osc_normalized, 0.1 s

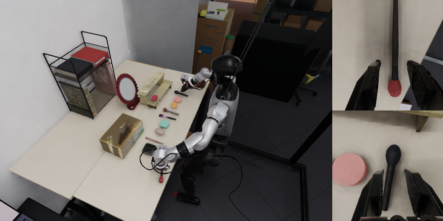R 301 -235 49, 66 10 -74, 15 -99 0, 27. L 199 398 33, 6 -19 -98, -95 -30 -1, 35. Camera -14 859 974, 26 -65 -71, -93 -37 0

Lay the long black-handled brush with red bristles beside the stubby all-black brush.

[0.030, -0.010, 0.018, 0.009, -0.010, 0.074, 0.32, 0.000, -0.005, -0.034, -0.008, 0.004, 0.004, 0.13]
